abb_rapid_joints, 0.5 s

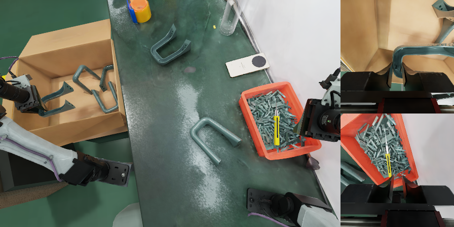R joints -3 70 53 -52 1 -1, 235 -325 117, 36 -3 -93, -3 -100 2, 26. L joints 60 130 94 -46 0 27, 201 685 -19, 7 12 -99, 54 -84 -6, 26. Camera 86 14 610, 27 13 -95, 17 -98 -8
T_ROB_R: MoveAbsJ [-2.6,69.7,53.2,-52.4,0.8,-1.3], vmax, fine, tool0;
T_ROB_R: g_MoveTo 26.3;
T_ROB_L: MoveAbsJ [59.8,130.3,94.2,-46.3,0.0,27.2], vmax, fine, tool0;
T_ROB_L: g_MoveTo 26.5;

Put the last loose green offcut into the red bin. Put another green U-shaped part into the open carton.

T_ROB_R: MoveAbsJ [-2.9,67.6,55.6,-56.6,-0.7,-2.1], vmax, fine, tool0;
T_ROB_L: MoveAbsJ [60.8,143.1,90.1,-31.7,4.7,36.8], vmax, fine, tool0;
T_ROB_L: g_MoveTo 0.0;
